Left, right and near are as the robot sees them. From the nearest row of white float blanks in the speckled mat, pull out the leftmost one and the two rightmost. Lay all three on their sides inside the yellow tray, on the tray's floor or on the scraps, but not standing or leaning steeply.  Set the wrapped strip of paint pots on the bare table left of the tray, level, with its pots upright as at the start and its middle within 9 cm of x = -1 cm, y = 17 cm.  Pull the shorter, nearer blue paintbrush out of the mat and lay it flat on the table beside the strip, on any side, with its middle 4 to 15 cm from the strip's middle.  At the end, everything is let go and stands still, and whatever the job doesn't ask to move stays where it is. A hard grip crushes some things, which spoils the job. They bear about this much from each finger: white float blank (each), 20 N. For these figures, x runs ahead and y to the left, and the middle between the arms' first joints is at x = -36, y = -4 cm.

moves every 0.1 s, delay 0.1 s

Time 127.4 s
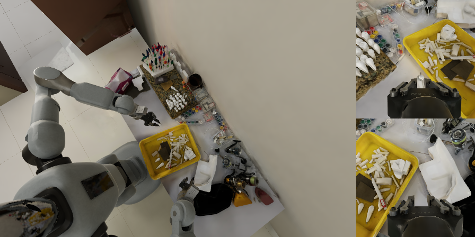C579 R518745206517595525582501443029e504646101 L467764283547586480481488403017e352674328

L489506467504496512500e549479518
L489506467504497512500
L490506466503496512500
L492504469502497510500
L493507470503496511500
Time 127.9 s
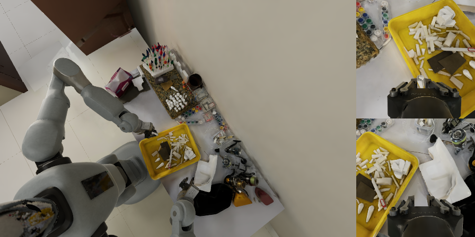C579 R518745206517595525582501443029e504646101 L462768267529595489492491401017e376670333

L493510468504494513500e563504495
L496507474502497509500e552494496
L497511487503497509500
L496516489503494511500
L498516486503495510500
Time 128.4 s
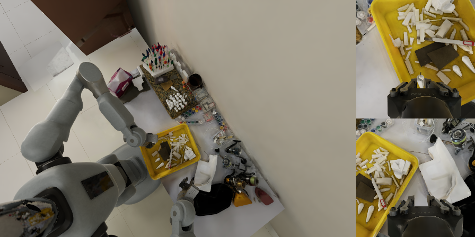C579 R518745206517595525582501443029e504646101 L460773256510599495501495400017e398671330

L499510494502497505500e527491493
L499509496501498504500e523487495
L499509499501498505500
L499511497501497506500
L500509499501497504500e518495493
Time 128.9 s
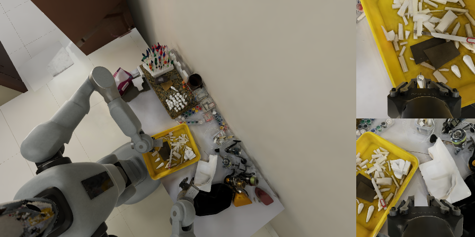C579 R518745206517595525582501443029e504646101 L459778254502600497505497400017e409671327

L499508498501498503500e517492494
L499506499501499503500
L500506497501499503500
L500506498501498503500
L499506498500498503500e511495495
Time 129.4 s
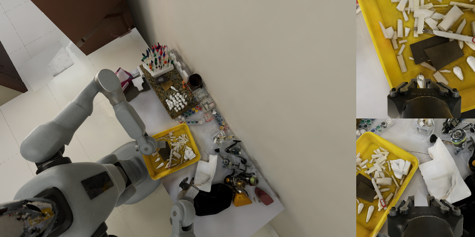C579 R518745206517595525582501443029e504646101 L459781253497600499508499400017e416669324

L498504499500499502517e508494497
L499501500500500501517
L499500499499499500513
hold
hold
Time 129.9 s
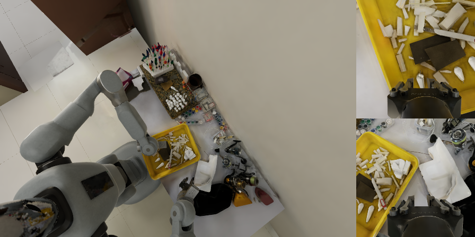C579 R518745206517595525582501443029e504646101 L459782253495600499509499400033e417667324

hold
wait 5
L501478501501500497500
L503455501501500494500
L514458507500501492500
L521474514500502493500
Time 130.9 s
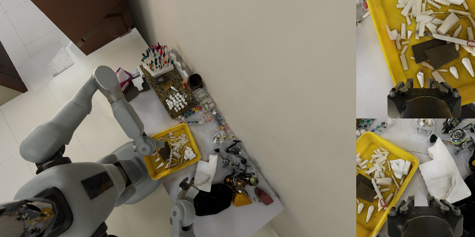C579 R518745206517595525582501443029e504646101 L462769255504600499509499400033e414662327

L522483518501501495500
L526489520501500495500
L529497523501500495500
L530500525501499495500
L519499515500499497500e501487501
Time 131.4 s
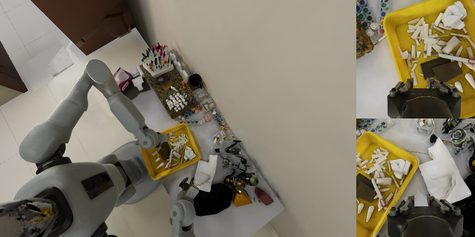C579 R518745206517595525582501443029e504646101 L475765264512599500509499400033e411657329

L519499516500500497500e503485500
L525500520501500496500
L529500526502499495500
L517500516
L518499516501500498500e504488499
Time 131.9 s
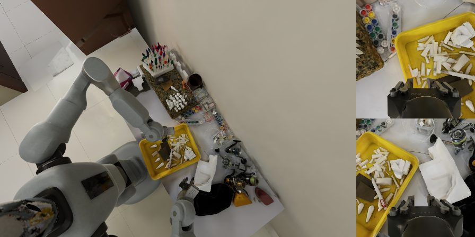C579 R518745206517595525582501443029e504646101 L485765272519598500509499400033e411653329

L525499519500501497500e506486498
L532499527501500495500
L517501518501499497500
L517501516501499498500
L524501519501500496500e508487496
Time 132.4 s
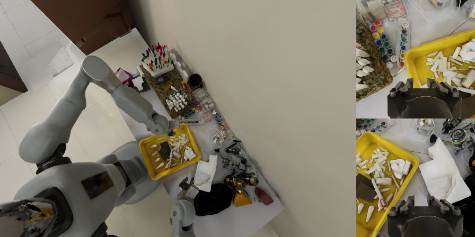C579 R518745206517595525582501443029e504646101 L497765281525597501508498400033e412650329

L530500525501500495500e510485495
L518499518
L518503517501499497500
L524507516501500496500
L527509521501500495500e512496494
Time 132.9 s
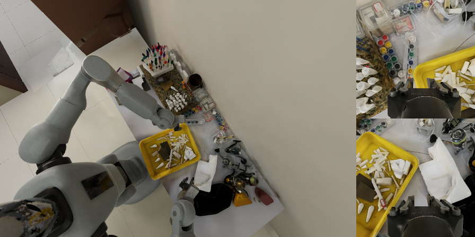C579 R518745206517595525582501443029e504646101 L509766289533595501508499400033e415648327

L518505514501500497500e512490493
L512508512502499497500
L512512505500500497500
L508516504500500498500
L508512505e509499494
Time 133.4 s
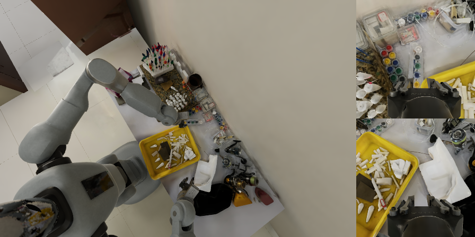C579 R518745206517595525582501443029e504646101 L515771293538593502508499400033e419648325

L506509503501500498500e510496494
L505506504
L504506504
L505506502500500499500
L504506502
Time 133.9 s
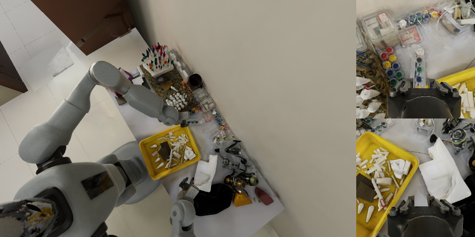C579 R518745206517595525582501443029e504646101 L518774294540592502508499400033e422648324

L503506503500500499500
L503505502e506497496
L500504501e505496497
hold
hold
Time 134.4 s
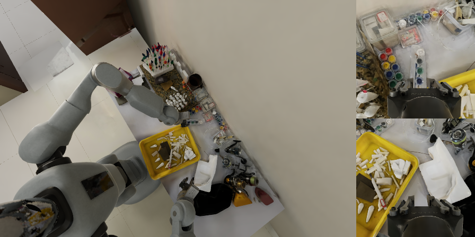C579 R518745206517595525582501443029e504646101 L518775294541591502508499400033e423649323

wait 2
L503506501
L506511501
L505514500
L503512501
L503509501
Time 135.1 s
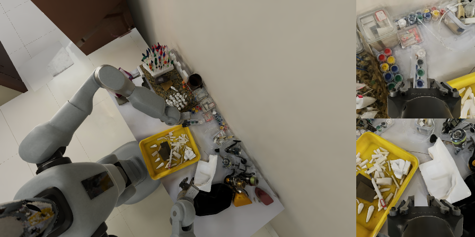C579 R518745206517595525582501443029e504646101 L521779295541591503508499400033e425651321

L502508500
L502507500
L502507500
L502507500
L501506500
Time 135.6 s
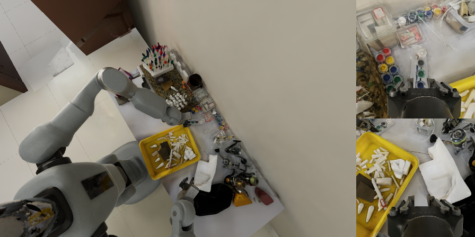C579 R518745206517595525582501443029e504646101 L522783295541591503508499400033e426653320

L500504499500501500494
L500502499500501500494
L500501499500500500487
L499501499500500500487
L499501499500500500487
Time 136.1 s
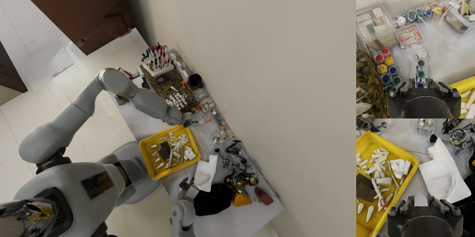C579 R518745206517595525582501443029e504646101 L522783295541591502508499400021e427654320

L499501499500500500488
L498502500500500500491
L498502500500500500494
L498501500500500501494e503497498
L498501500500500501494e503497498
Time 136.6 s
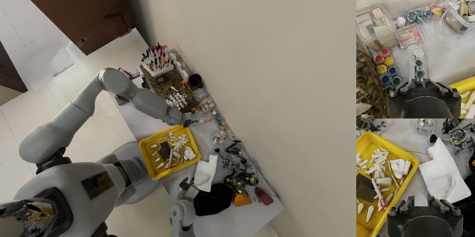C579 R518745206517595525582501443029e504646101 L522783295541591502508499400015e427654320

L499501500500500500504
hold
hold
hold
hold
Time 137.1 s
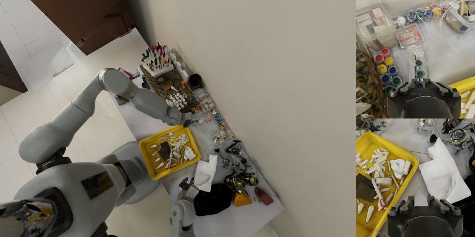C579 R518745206517595525582501443029e504646101 L522783295541591502508499400015e427652320

L501498506
L503494511
L503482511
L504471507
L505465502
L503465501
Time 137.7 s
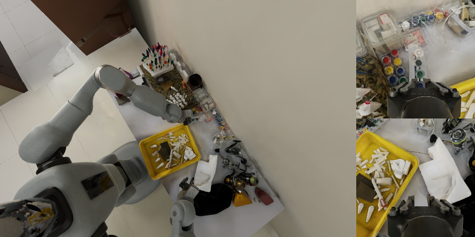C579 R518745206517595525582501443029e504646101 L522773298541591502508499400015e423647322

L494462495500498500500
L485458491500495500500
L476474483500493499500
L471492481500491499500
L464502478499491501500
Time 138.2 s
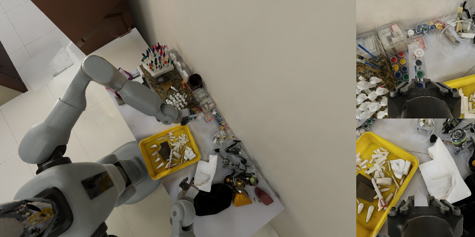C579 R518745206517595525582501443029e504646101 L512762294540591509521500402015e417641326

L467501480499491500500
L467500480499491500500e487512508
L466501480500491500500e487515507
L467501480499490500500
L466501480499491500500
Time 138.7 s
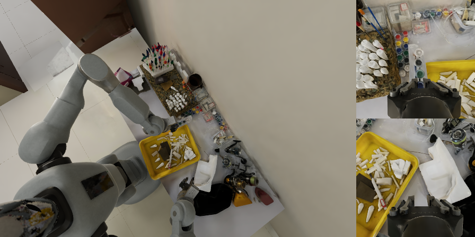C579 R518745206517595525582501443029e504646101 L497764286538591515537500407015e412645329

L466501483499491500500
L479501488499495500500
L478501493500495500500e492511504
L471501497501491500500e487514505
L463504492499490500500
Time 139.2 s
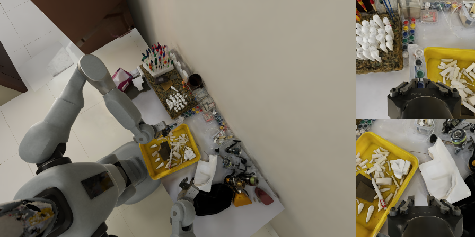C579 R518745206517595525582501443029e504646101 L482765282535591521550500413015e408649331

L466502498499492500500
L464504505500493500500
L465504509500493500500
L465505511499494501500
L468504517500494500500e465506509
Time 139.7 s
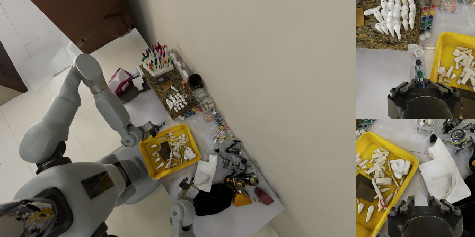C579 R518745206517595525582501443029e504646101 L465767285533591525561499421014e397654333

L469505518500494500500e462506508
L471512517500495500500
L477516515500496500500
L479517512499496501500
L490510509
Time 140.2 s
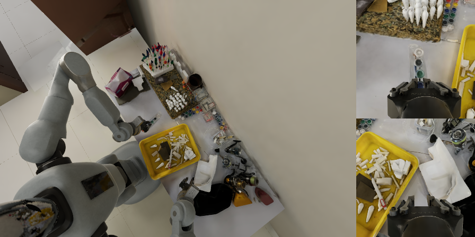C579 R518745206517595525582501443029e504646101 L450774293530591527568499426014e384657336

L496511506
L500513504
L499514504e498510499
L501510503e498509499
L500508503
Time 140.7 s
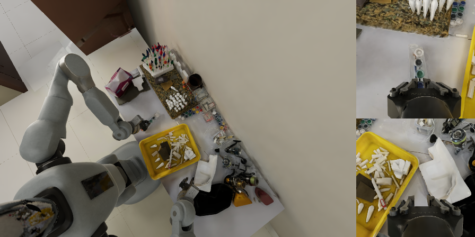C579 R518745206517595525582501443029e504646101 L449780294530592527568500427014e382659336

L502506503
L502506503
L501506502
L501505501
L501505501
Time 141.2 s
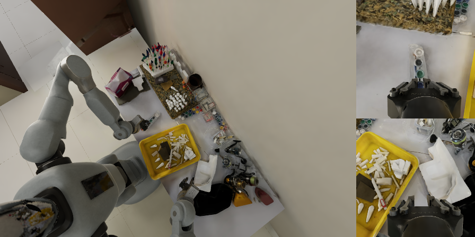C579 R518745206517595525582501443029e504646101 L449782295530591527568499427014e382661335

L501503501500500499530
L501502501501500500530
L500501501501499500522
L499501501500499500506
L499501502
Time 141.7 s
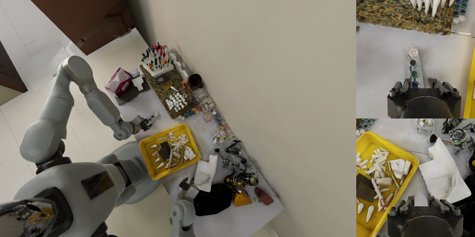C579 R518745206517595525582501443029e504646101 L449783295531591528568499427042e382662335

L499501502
L499501501
L499501501
L499501501
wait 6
L498477505504500497500
L497454508508500493500
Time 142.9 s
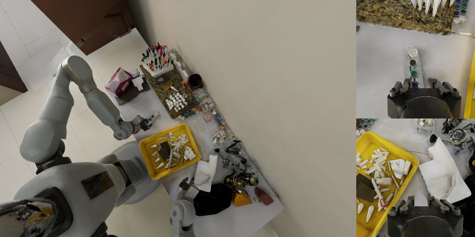C579 R518745206517595525582501443029e504646101 L448778297533589532568501427042e382661335

L516447503508500489500
L531454500508501489500e505498500
L539465501507501490494e515503499
L536476500505500492494
L536480501505500493492
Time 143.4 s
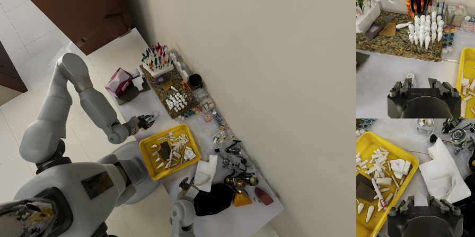C579 R518745206517595525582501443029e504646101 L462760299546578542568500427037e384658335

L525486502504500495495
L525485502504500495491
L529482503505500494493
L537478503505500493500
L524486503503500495500
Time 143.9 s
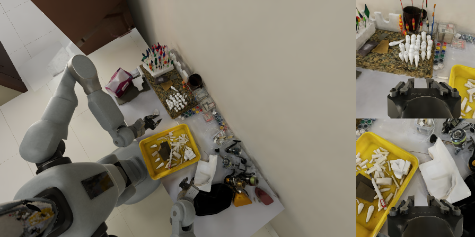C579 R518745206517595525582501443029e504646101 L474753300551571548568500427028e393658334

L525486504504500495495
L530484505506500494495
L538480505506500492500
L525487505504500494500e510503496
L524491510504500494500e507507497
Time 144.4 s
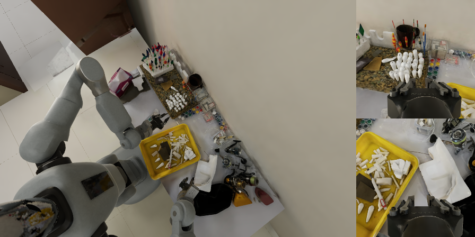C579 R518745206517595525582501443029e504646101 L488746303558561553568500426023e402659332

L528494514506499493500
L536492516507500492500
L523495510504500495500
L520499515505499494500e500514498
L526501518506500492500e499520497
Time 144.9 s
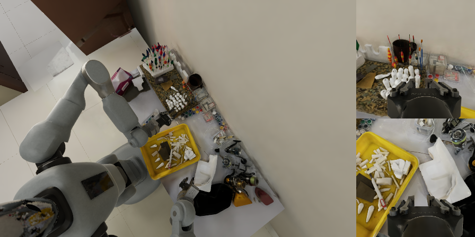C579 R518745206517595525582501443029e504646101 L500744309564550558568500426023e405662330

L526504523506499493500
L520500516505500495500
L517500513504500495500
L516502512503500495500e496518497
L515502512503500496500e493520497
